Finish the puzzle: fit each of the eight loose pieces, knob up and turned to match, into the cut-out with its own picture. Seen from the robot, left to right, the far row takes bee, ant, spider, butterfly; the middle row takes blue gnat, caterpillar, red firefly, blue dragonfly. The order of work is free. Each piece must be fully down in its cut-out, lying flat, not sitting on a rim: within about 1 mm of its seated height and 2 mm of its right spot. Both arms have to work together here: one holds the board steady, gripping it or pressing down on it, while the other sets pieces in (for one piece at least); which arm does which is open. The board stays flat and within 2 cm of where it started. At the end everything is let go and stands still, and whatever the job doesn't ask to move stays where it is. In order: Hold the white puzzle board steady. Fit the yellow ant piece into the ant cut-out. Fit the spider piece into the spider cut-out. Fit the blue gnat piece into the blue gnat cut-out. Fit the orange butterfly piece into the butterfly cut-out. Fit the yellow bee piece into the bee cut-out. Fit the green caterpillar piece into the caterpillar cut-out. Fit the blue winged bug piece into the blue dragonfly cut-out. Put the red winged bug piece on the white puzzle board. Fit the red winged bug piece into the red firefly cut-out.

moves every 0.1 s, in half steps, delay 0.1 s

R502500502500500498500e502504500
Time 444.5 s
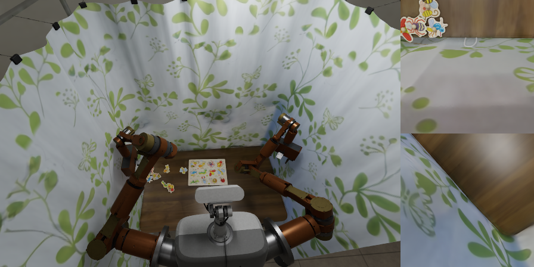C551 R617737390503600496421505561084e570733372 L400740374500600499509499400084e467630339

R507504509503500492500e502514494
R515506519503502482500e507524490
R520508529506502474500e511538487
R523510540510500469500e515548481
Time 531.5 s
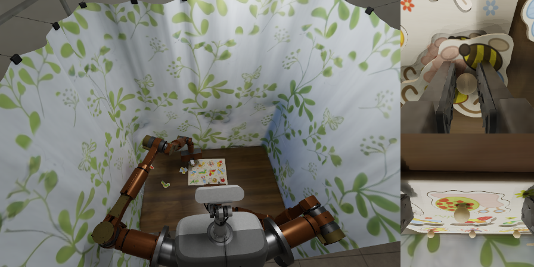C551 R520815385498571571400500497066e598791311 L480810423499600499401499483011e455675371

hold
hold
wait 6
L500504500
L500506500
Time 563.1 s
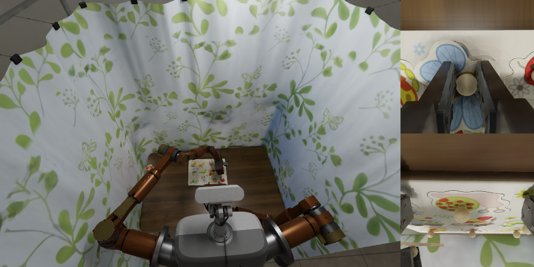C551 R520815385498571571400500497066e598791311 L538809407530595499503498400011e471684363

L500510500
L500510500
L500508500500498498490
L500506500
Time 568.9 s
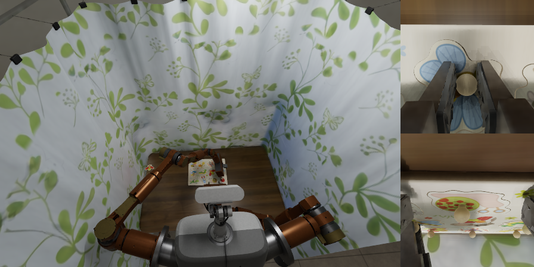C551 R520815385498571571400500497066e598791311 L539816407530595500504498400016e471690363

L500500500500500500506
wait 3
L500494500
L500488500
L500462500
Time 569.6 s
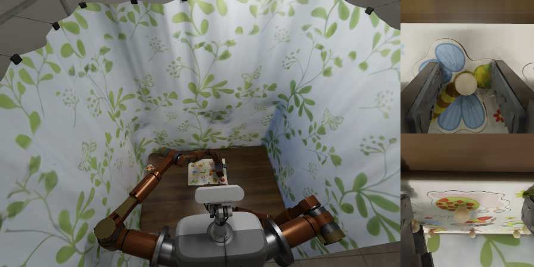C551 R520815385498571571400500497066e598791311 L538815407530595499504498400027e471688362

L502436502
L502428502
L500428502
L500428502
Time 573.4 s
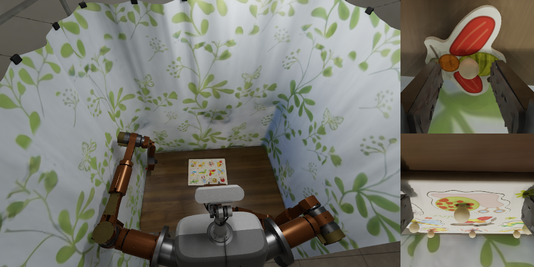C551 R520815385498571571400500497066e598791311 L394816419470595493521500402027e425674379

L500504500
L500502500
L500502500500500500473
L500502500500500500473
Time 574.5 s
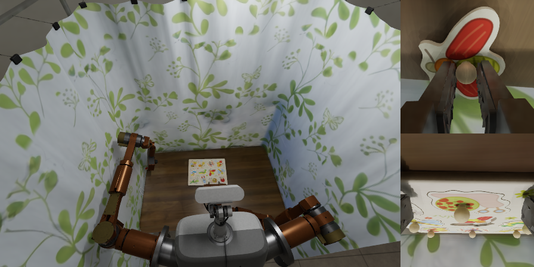C551 R520815385498571571400500497066e598791311 L394815419470595493521500402011e425673379

L500442502
L502442502
L502466504
L500490504
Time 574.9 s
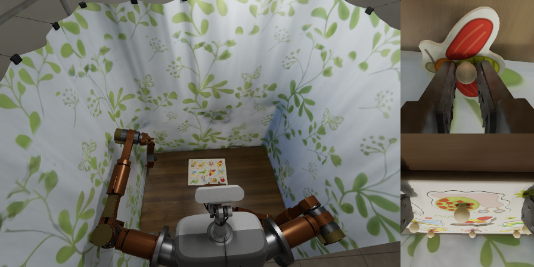C551 R520815385498571571400500497066e598791311 L396804419471595494521500402011e425664377

hold
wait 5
L506500496e504500500
L527504492500494500490e514500499
L555508486500484498490e524504498
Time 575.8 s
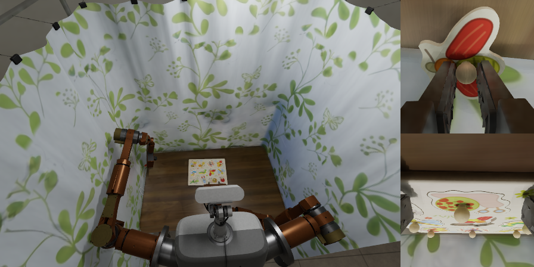C551 R520815385498571571400500497066e598791311 L396803418470595493522500402011e426663377

L578510479500478496490e532502494
L594510472500476496490e541502493
L607512461500472496490e547502491
L615512454498468496490e551502489
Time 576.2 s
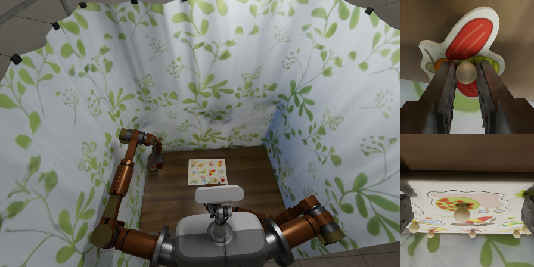C551 R520815385498571571400500497066e598791311 L413805413474596489539500408011e433664376

L618512448498468498490e551504487
L616510442498468500490e551502485
L608508437496470500490e551502483
L598506438496472502490e547504483
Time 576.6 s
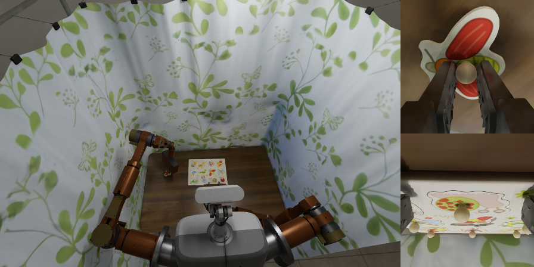C551 R520815385498571571400500497066e598791311 L438807402479596482561499421011e444664373

L586504444496474502490e541504485
L569502450496480502490e533502486
L551502461496486502490e525502490
L530500478498492502490e514502495
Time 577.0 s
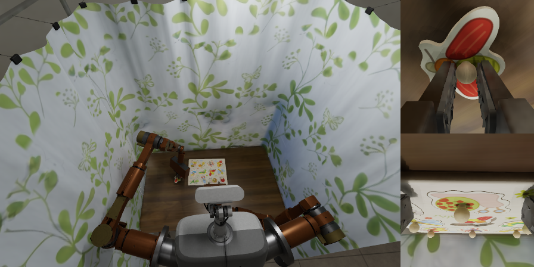C551 R520815385498571571400500497066e598791311 L455808390482595475575497433011e452665370

L511500491e506500498
hold
hold
hold
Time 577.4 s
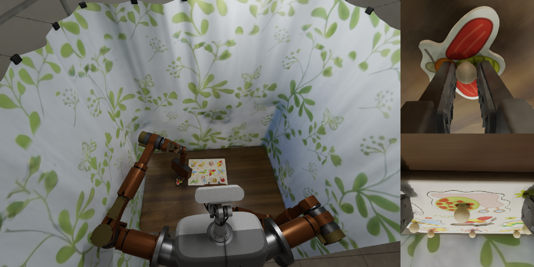C551 R520815385498571571400500497066e598791311 L458808388482595474577497436011e453666369

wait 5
L500514500e500512504
L500538500e501534508
L500542500e501538508
L498520498e500518504
L498504498
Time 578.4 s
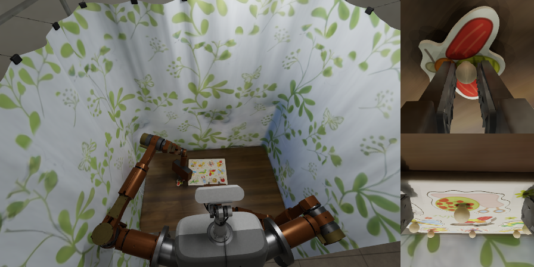C551 R520815385498571571400500497066e598791311 L458814388482595474576497435011e454670370

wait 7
L500502500
L500504500
L500504500
L500506500e525506490
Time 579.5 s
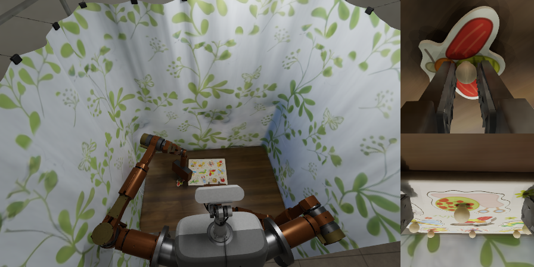C551 R520815385498571571400500497066e598791311 L458815387482595474576497435011e454671370

L500506500e529508486
L502504500
hold
L500502500
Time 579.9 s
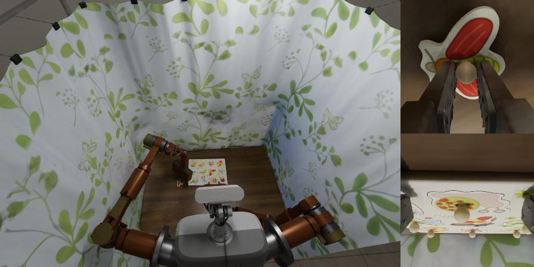C551 R520815385498571571400500497066e598791311 L458816388482595474577497436011e458672369

L498504500
L500504500e514506493
L500506500e519508491
L500500500
L500500500
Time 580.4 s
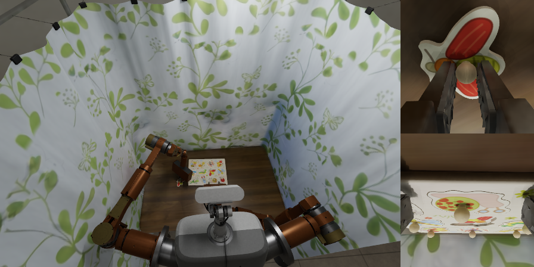C551 R520815385498571571400500497066e598791311 L458816387482595473577497436011e459673368

L500500500
hold
L500496500
L500496500
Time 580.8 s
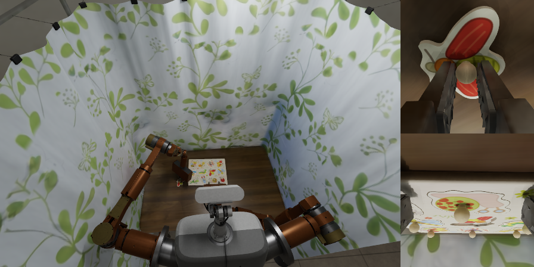C551 R520815385498571571400500497066e598791311 L458816387482595474577497436011e460673368

hold
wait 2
L500498500500500500517
L500498500500500500517
L500500500500500500506
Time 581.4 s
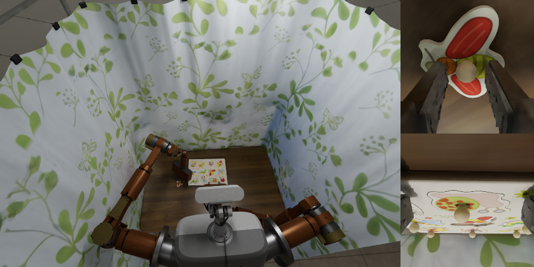C551 R520815385498571571400500497066e598791311 L458816387482595474576497436027e460672368

hold
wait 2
L500494500
L500488500
L500458502
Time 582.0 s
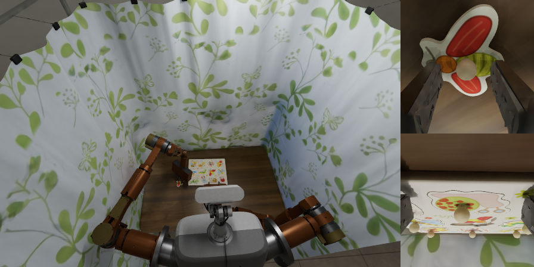C551 R520815385498571571400500497066e598791311 L457815387482595474576497436027e460669367

L502430502
L502418504
L502418502
L500454502
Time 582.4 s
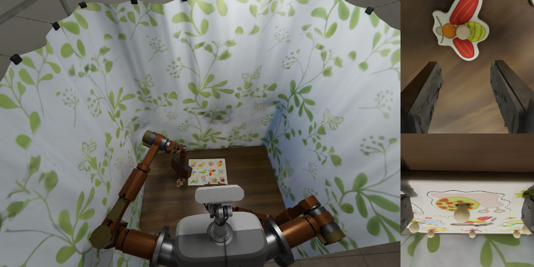C551 R520815385498571571400500497066e598791311 L458801387481595474576497436027e460661364

L500488502
hold
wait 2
L500506500500502498500e496502502
L498518500505508492500e487502507
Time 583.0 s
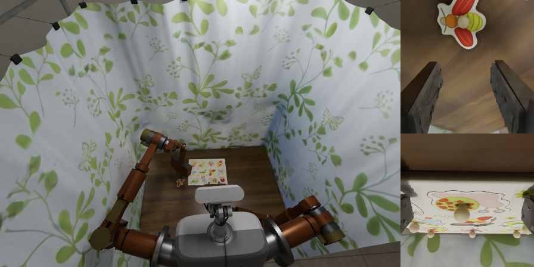C551 R520815385498571571400500497066e598791311 L458797388482595474576497435027e459656363

L498532502509518487500e475500512
L498540502511524483500e467502520
L498542500513528481500e460502521
L498540500515528481500e457502521
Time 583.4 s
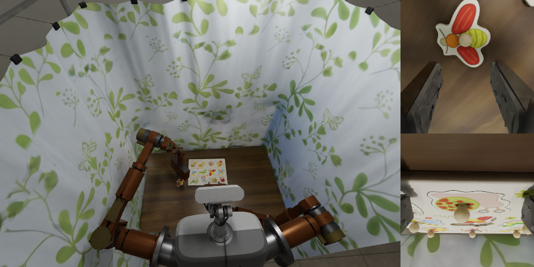C551 R520815385498571571400500497066e598791311 L458804388489598484565495424027e454656366

L502532500517528483500e457502519
L502522498517524487500e461500515
L502514498515518491500e469500512
L500506500508510495500e482500507
